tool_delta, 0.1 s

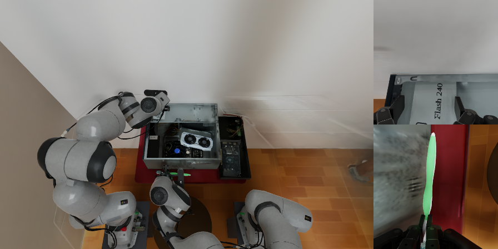R -104 1119 296, 0 88 47, 0 47 -88, 7. L -167 1040 670, -1 86 50, 100 2 -3, 77. Camera 1222, 0 88 48, 100 0 0

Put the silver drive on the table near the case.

R500500500500500500493 L502507511497498500501
